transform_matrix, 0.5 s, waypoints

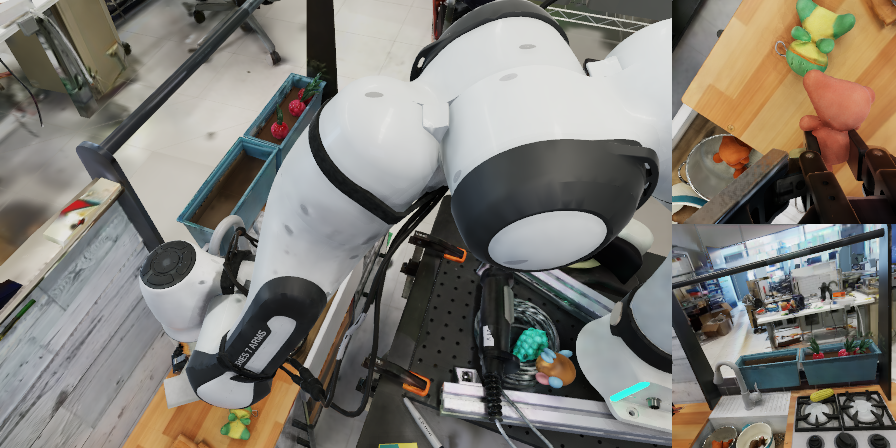R 586 238 206, -1 1 -100, 75 67 0, 25. Camera 286 422 1017, 25 -55 -80, -91 -41 0
matrix: -0.665 0.747 -0.009 0.586 0.747 0.665 0.010 0.238 0.014 0.000 -1.000 0.206; gripper: 0.025

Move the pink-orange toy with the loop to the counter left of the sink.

matrix: -0.644 0.765 0.000 0.611 0.765 0.644 0.003 0.278 0.002 0.002 -1.000 0.163; gripper: 0.000
